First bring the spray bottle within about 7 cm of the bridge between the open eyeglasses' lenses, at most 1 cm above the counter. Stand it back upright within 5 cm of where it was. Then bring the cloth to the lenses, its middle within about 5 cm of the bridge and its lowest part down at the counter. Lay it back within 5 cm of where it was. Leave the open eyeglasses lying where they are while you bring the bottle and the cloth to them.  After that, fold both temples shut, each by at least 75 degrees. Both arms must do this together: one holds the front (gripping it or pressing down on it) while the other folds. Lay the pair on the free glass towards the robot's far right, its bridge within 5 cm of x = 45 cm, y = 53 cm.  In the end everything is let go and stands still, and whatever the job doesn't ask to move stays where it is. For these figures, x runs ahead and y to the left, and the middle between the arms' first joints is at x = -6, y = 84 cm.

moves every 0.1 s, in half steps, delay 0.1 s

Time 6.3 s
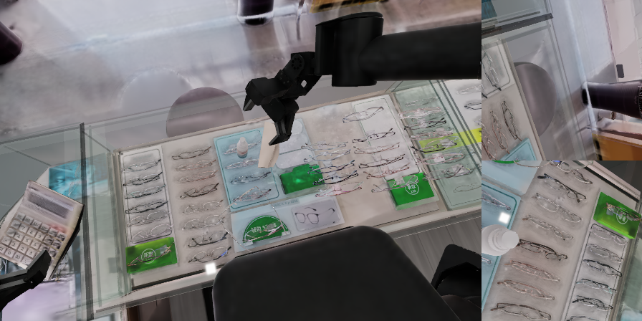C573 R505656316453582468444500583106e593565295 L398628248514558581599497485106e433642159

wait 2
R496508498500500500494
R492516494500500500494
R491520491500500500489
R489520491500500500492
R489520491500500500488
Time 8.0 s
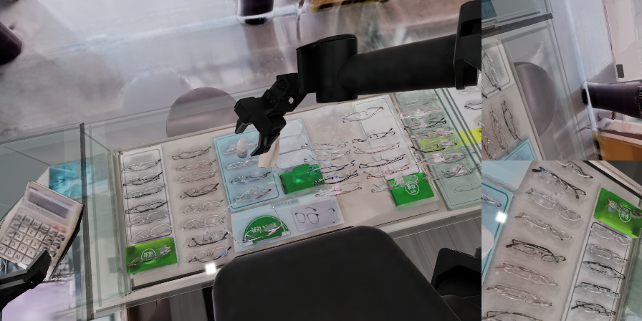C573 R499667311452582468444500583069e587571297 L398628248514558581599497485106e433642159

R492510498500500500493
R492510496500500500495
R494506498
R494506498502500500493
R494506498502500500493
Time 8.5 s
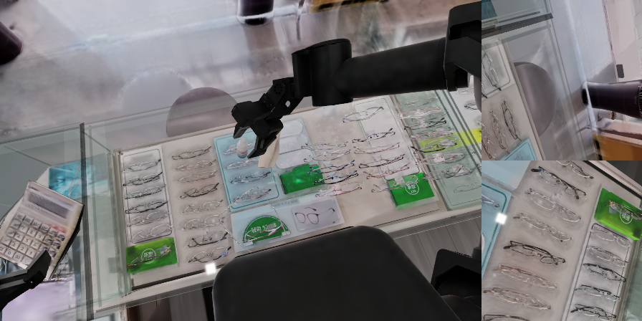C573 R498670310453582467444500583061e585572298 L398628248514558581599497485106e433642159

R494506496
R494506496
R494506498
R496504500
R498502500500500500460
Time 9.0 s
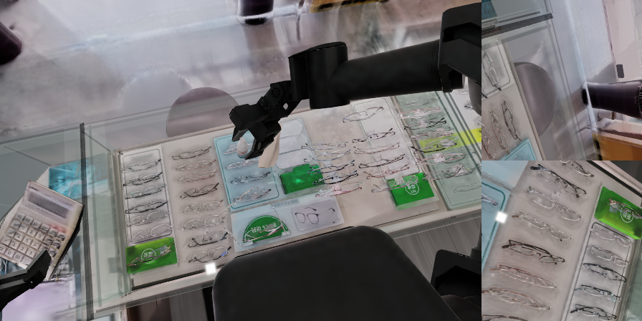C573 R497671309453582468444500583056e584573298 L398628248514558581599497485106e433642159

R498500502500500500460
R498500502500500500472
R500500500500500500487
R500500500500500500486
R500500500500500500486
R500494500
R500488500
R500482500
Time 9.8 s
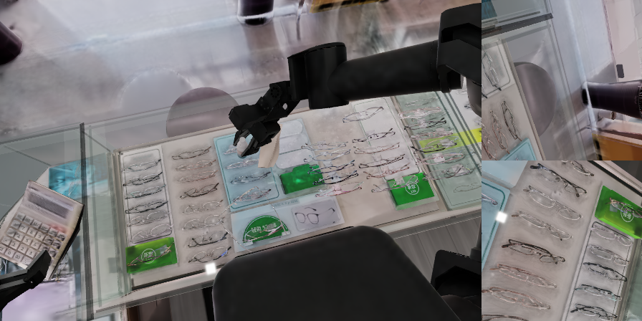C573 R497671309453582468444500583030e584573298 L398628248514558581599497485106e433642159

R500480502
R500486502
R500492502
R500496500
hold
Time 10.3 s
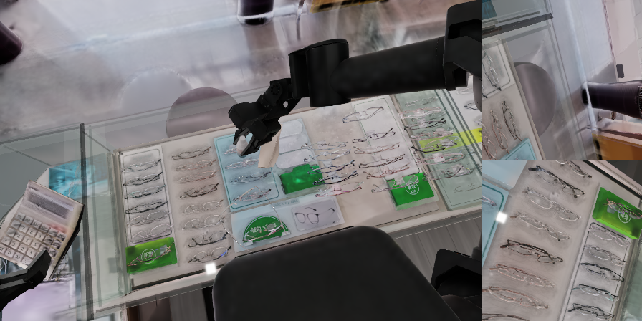C573 R497669309453582468444500583030e585571298 L398628248514558581599497485106e433642159

hold
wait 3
R493500486e498500500
R475504448500502502490e496500500
R460506401e490500501
R462506373e488500501
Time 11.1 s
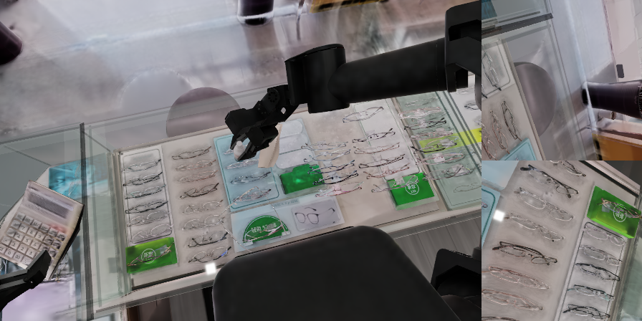C573 R494669303451582469445499584030e584571298 L398628248514558581599497485106e433642159

R472504376498494498490e486500501
R486502411e490502501
R495502458e494502502
R499502488
hold
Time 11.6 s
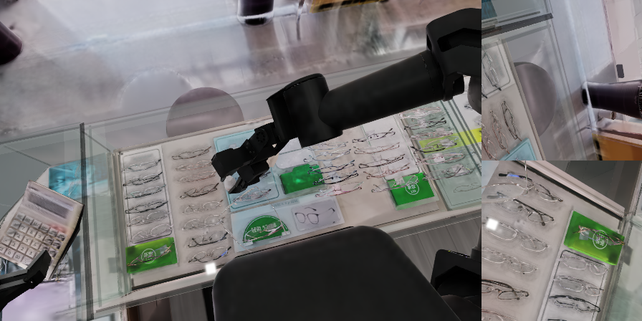C573 R489669283453582468444500583030e583571298 L398628248514558581599497485106e433642159

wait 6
R501502516e502502500
R506500557500502502490e508506500
R518500603e514510499
R536500630e520514499
R544500623e518512499
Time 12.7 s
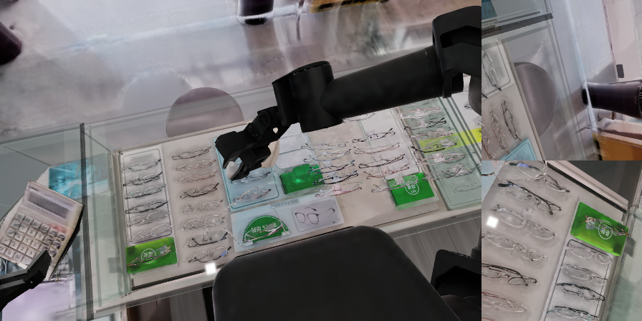C573 R491669295452581467443500582030e584572298 L398628248514558581599497485106e433642159

R539500587502502498490e512508499
R520502539e506504500
R505500510
hold
hold
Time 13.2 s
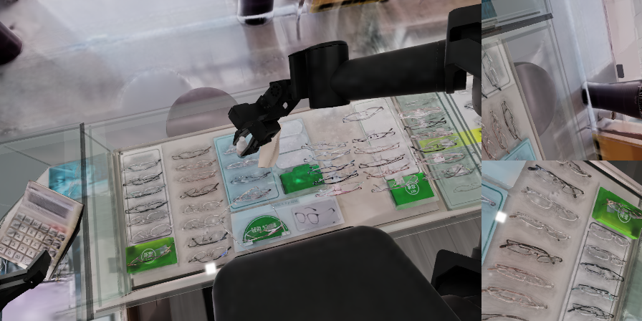C573 R497669309453582468444500583030e586573298 L398628248514558581599497485106e433642159

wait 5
R500504502
R500508502
R498510500
R498510498
R498508498500500500540
R498504498500500500540
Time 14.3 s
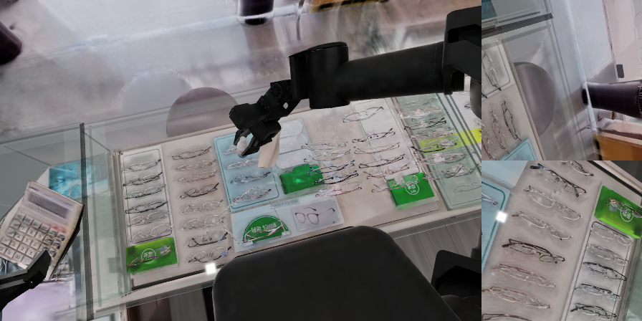C573 R497671309453582468444500583034e586574298 L398628248514558581599497485106e433642159

R498502498500500500537
R498502498500500500517
R498502498500500500506
hold
hold
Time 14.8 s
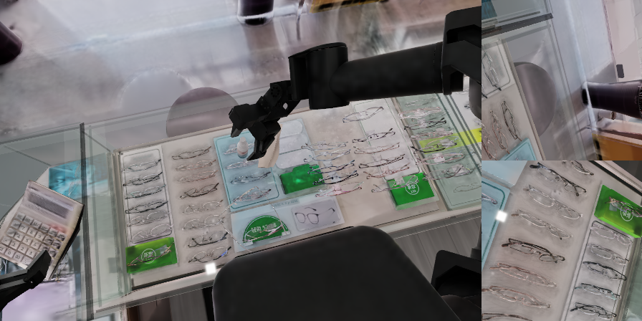C573 R497671309452582468444500583074e586574298 L398628248514558581599497485106e433642159

hold
R506494502
R510486507
R513478509
R513476511
R509484509
R504492504
hold
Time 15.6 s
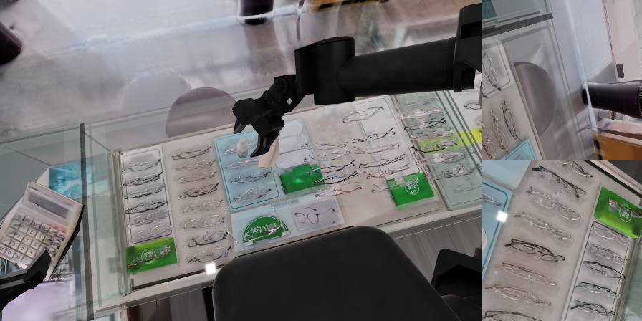C573 R499667311452582468444500583074e588572297 L398628248514558581599497485106e433642159

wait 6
R504502502502496500500e498500500
R508504506508488497500e496498500
R515508513518478495500e492496501
R517508517524468494500e488494501
R529512524529460488500e486492501
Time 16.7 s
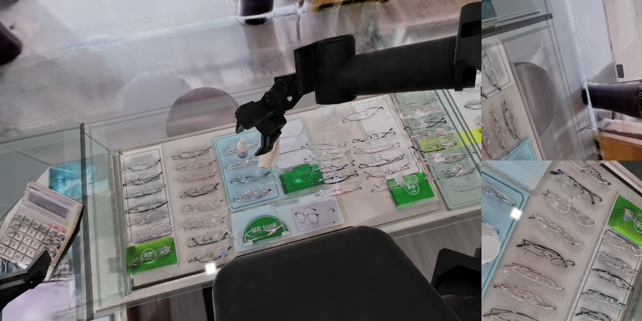C573 R502668312458586470434494575074e587572297 L398628248514558581599497485106e433642159

R534514530533454484500e482492501
R540514537533452482500e482490501
R546514541533452480500e482490501
R547512545533454478500e484490501
R545506545530460476500e484492501
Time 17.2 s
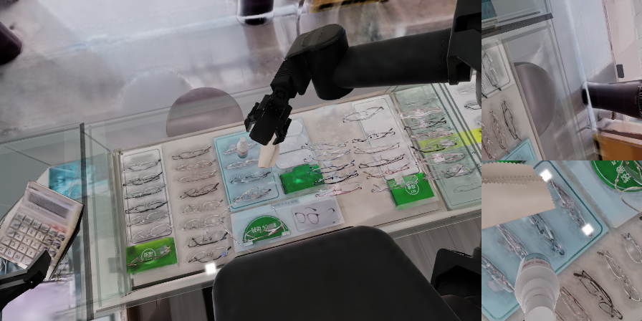C573 R513672321483597485408490538074e584570298 L398628248514558581599497485106e433642159

R539502543525466480500e486492501
R530500536519474483500e488494499
R519500523511484489500e492496500
R503500510504494496500e496498500
hold
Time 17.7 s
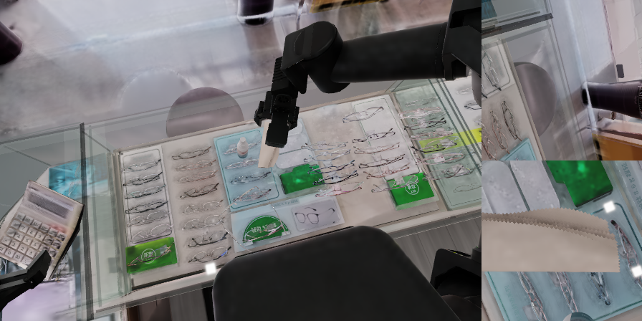C573 R521673329500600499401500515074e581568298 L398628248514558581599497485106e433642159

hold
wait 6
R502508500
R502516502
R502522502500500500496
R500522500
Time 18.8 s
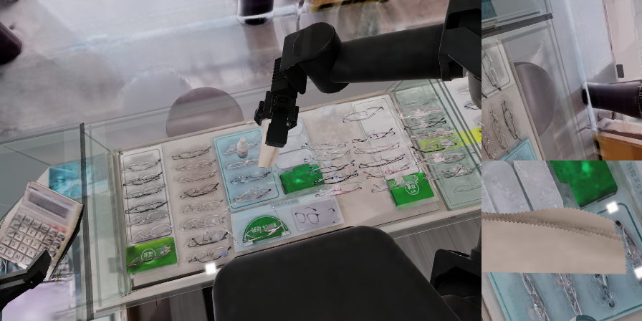C573 R521675330500600500401500515074e581569298 L398628248514558581599497485106e433642159

R500522500498500500494
R502522500
R502524498
R500524496
R500520496
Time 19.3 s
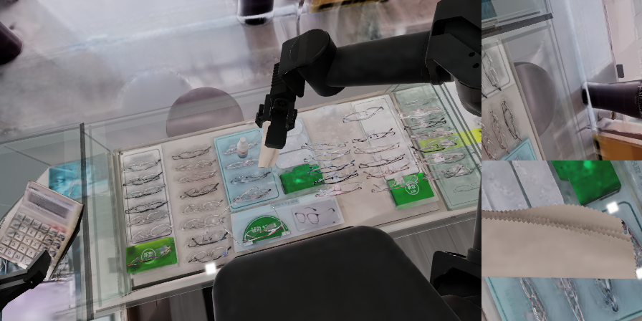C573 R521679331500600500401500515068e579572298 L398628248514558581599497485106e433642159

R500516498
R500516498
R500518498
R500514498
R500510498
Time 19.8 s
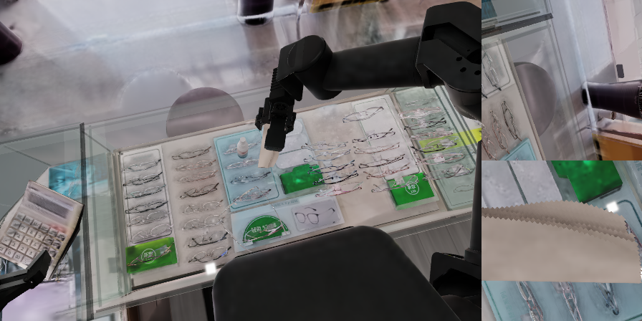C573 R521683330500600500401500515068e578574299 L398628248514558581599497485106e433642159

R498508498
R500508498
R500508498
R500506498500500500493
R500502498500500500493
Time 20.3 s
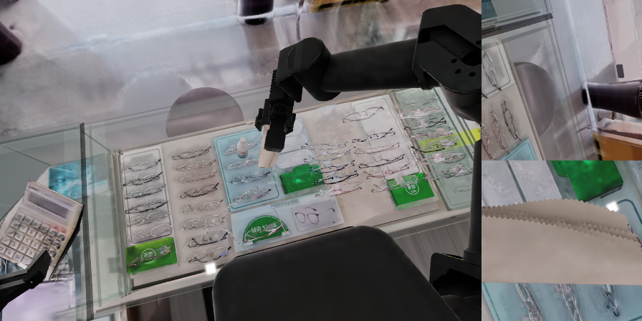C573 R521685331500600500401501515067e578575299 L398628248514558581599497485106e433642159

R500500498500500502488
R500500496500500500491
R500500496500500500477
R500502496498500500480
R500504496498500500483
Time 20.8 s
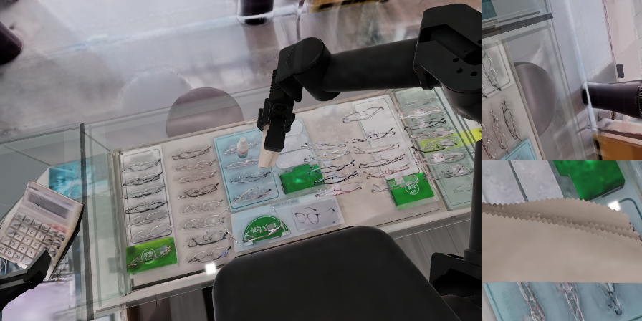C573 R521684331500600501401500515055e578575299 L398628248514558581599497485106e433642159

R500504496498500500483
R500502496500500500483
R500496494
R500488492
R500482494
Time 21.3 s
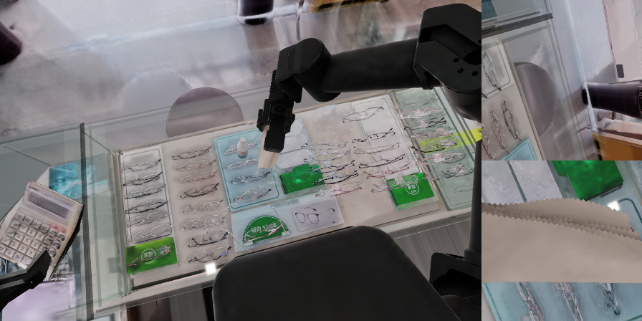C573 R521684330500600500401500515054e578575299 L398628248514558581599497485106e433642159

R500476498
R500484500
R500490502
R500494502
R498496504
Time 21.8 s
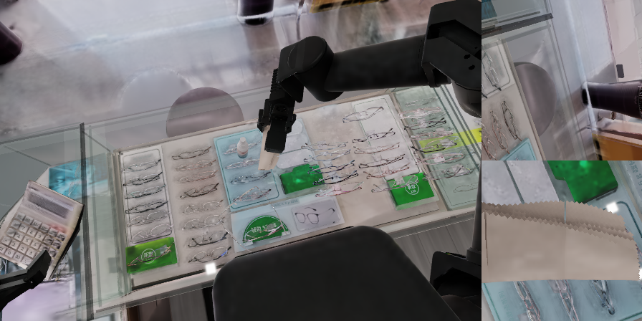C573 R521681329501600500401501515054e579573299 L398628248514558581599497485106e433642159

R498496504
R500496502
hold
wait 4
R496492494498502502490e506500500
R488474473496506502490e522496497
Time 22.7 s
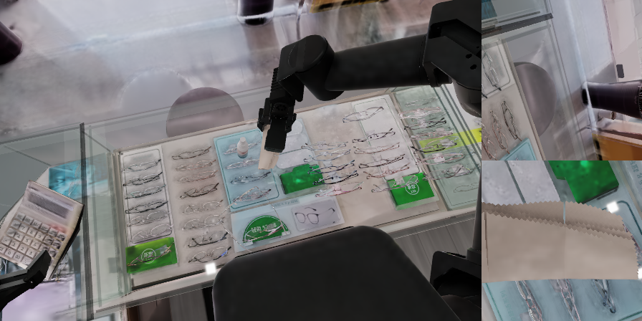C573 R521681329500600500401500515054e580572298 L398628248514558581599497485106e433642159

R479448451494512504490e542492495
R472422430492514505490e559486490
R477400420492516505490e567484484
R487388417492514505490e571486480
R501392424494510506490e567488478
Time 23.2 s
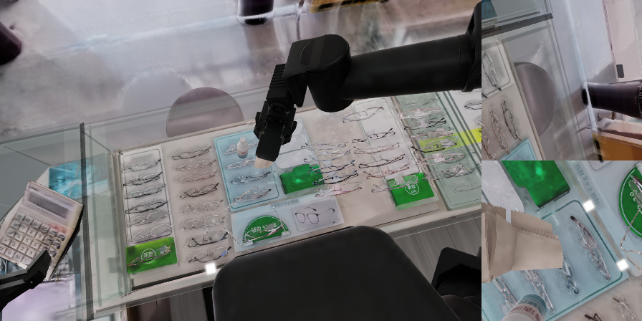C573 R518664314499600493404501527054e591570296 L398628248514558581599497485106e433642159

R508412438496508504490e555490479
R508444460e533494486
R503476484e512498495
R500494496
hold
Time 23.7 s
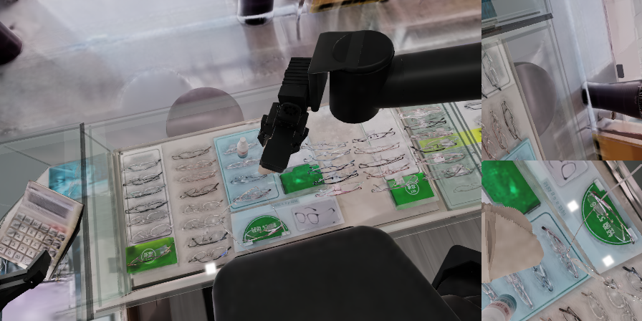C573 R519648303496599491405500531054e601568293 L398628248514558581599497485106e433642159

hold
hold
hold
hold
R490502497498504502490e492502503
